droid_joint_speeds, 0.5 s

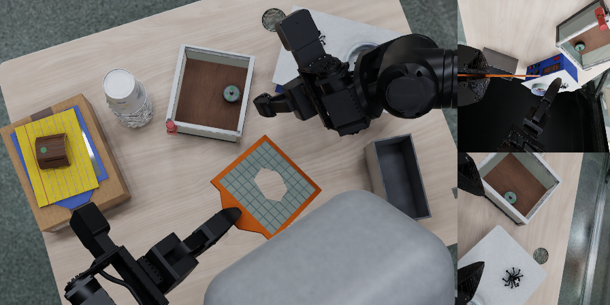R joints -60 -52 91 -113 -110 22 -55, 408 -136 147, 40 10 -91, 21 -98 -1, 92. L joints 30 61 -18 -141 121 15 23, 214 23 263, 30 -79 -53, 24 -48 85, 3. Camera 157 50 1233, 15 -5 -99, -31 -95 0

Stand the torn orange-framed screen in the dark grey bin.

[0.12, -0.37, -0.06, -0.13, 0.38, 0.03, 0.40, 0.00, -0.66, -0.35, -0.40, 0.06, 0.20, 0.17, 0.78, 1.00]
